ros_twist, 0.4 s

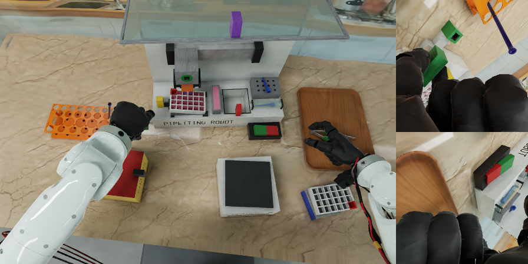R 476 -291 74, 20 90 -38, -80 37 47, 69, tips -53 -97 187, -34 -191 208, -24 -119 108, -11 -113 98, 0 -120 88. L 457 187 124, 15 2 -99, 99 -1 15, 9, tips -31 140 199, -26 151 188, -32 128 106, -16 126 95, -5 130 83. Camera 164 13 777, 41 3 -91, 9 -100 1

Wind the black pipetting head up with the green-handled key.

right_twist: {linear: {x: 0.000, y: 0.000, z: 0.000}, angular: {x: 0.00, y: 0.00, z: 0.00}}
right_gripper: {position: 0.068}
right_thumb: {thumb_x: 0.000, thumb_y: 0.000, thumb_z: 0.000}
right_index: {index_x: 0.000, index_y: 0.000, index_z: 0.000}
right_middle: {middle_x: 0.000, middle_y: 0.000, middle_z: 0.000}
right_ring: {ring_x: 0.000, ring_y: 0.000, ring_z: 0.000}
right_little: {little_x: 0.000, little_y: 0.000, little_z: 0.000}
left_twist: {linear: {x: 0.074, y: 0.055, z: -0.020}, angular: {x: 0.08, y: 0.49, z: 0.01}}
left_gripper: {position: 0.000}
left_thumb: {thumb_x: 0.000, thumb_y: 0.000, thumb_z: 0.000}
left_index: {index_x: 0.000, index_y: 0.000, index_z: 0.000}
left_middle: {middle_x: 0.000, middle_y: 0.000, middle_z: 0.000}
left_ring: {ring_x: 0.000, ring_y: 0.000, ring_z: 0.000}
left_little: {little_x: 0.000, little_y: 0.000, little_z: 0.000}
